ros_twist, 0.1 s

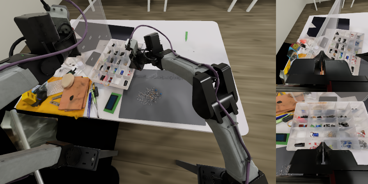R 484 135 52, 15 89 -44, 99 -17 0, 2. L 421 346 242, 90 28 -33, 22 -95 -20, 0. Camera 62 2 564, 45 12 -89, 13 -99 -7

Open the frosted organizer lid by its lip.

right_twist: {linear: {x: 0.000, y: 0.000, z: 0.000}, angular: {x: 0.00, y: 0.00, z: 0.00}}
right_gripper: {position: 0.000}
left_twist: {linear: {x: 0.000, y: 0.001, z: -0.005}, angular: {x: 0.00, y: 0.00, z: 0.00}}
left_gripper: {position: 0.000}
